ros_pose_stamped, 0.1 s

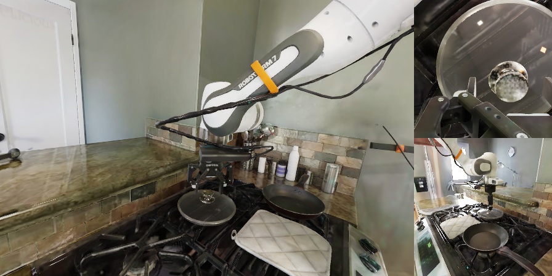R 595 -11 118, 0 0 -100, 60 80 0, 79. Camera 289 409 407, 61 -77 -20, -77 -63 7
pose: {position: {x: 0.5954, y: -0.0111, z: 0.1178}, orientation: {x: 0.317, y: 0.948, z: -0.001, w: 0.001}}
gripper: {position: 0.0794}

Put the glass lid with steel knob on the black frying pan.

pose: {position: {x: 0.5981, y: -0.0088, z: 0.1115}, orientation: {x: 0.318, y: 0.948, z: 0.000, w: -0.001}}
gripper: {position: 0.0798}
